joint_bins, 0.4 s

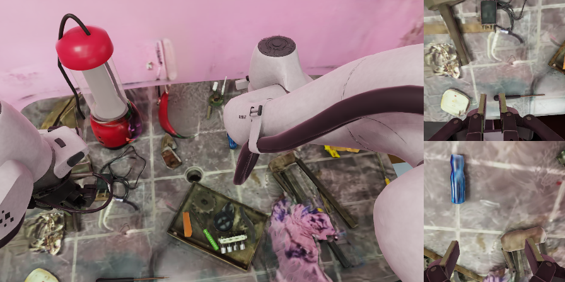R joints 18 17 -6 -126 0 143 5, 540 -221 89, -1 -3 -100, 17 -99 3, 91. L joints -14 -23 -4 -156 -2 133 -12, 360 215 196, 1 0 -100, -3 -100 0, 22. Camera 110 -43 850, 50 -5 -86, -11 -99 0

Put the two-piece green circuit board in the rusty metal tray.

113 144 126 153 130 119 107 254 128 128 128 128 128 128 128 60
